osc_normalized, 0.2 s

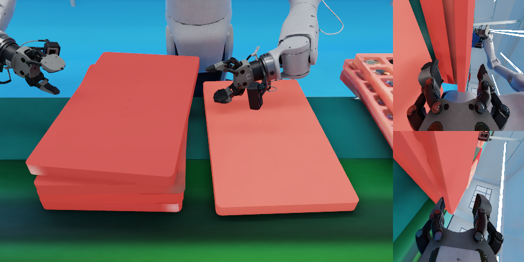R 358 -341 164, 30 88 -37, 0 39 92, 70. L 289 49 110, 19 -95 -24, -3 -25 97, 83. Camera 1075 10 602, -76 0 -64, 0 100 0

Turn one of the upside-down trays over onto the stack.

[-0.003, 0.047, -0.038, 0.000, 0.000, 0.000, -0.16, -0.002, -0.020, -0.005, 0.000, 0.000, 0.000, -0.35]
